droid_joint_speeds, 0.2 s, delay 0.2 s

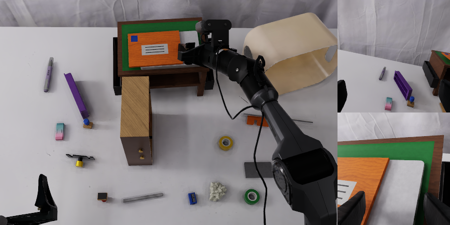R joints 11 131 -110 37 25 -19, 586 -47 173, 68 48 -55, 33 -87 -35, 63. L joints 5 4 0 -21 1 8, 192 318 230, 99 13 -2, 13 -98 17, 100. Camera -9 8 972, 45 1 -89, 2 -100 0

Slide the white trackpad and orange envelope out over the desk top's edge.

[0.11, 0.09, -0.18, -0.27, 0.02, 0.33, 0.37, 0.00, 0.00, 0.00, 0.00, 0.00, 0.00, 0.00]
